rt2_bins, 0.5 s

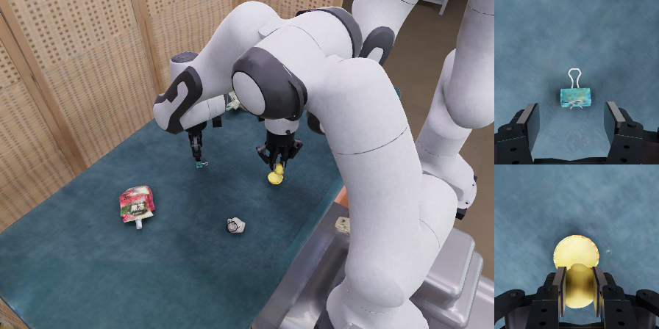R 361 8 81, 0 0 -100, -65 -76 0, 19. L 607 78 60, 1 0 -100, -66 75 -1, 48. Camera 36 654 864, 38 -56 -74, -83 -56 0

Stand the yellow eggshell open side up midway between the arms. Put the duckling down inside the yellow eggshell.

0 134 128 106 128 128 128 254 129 129 106 127 129 133 111
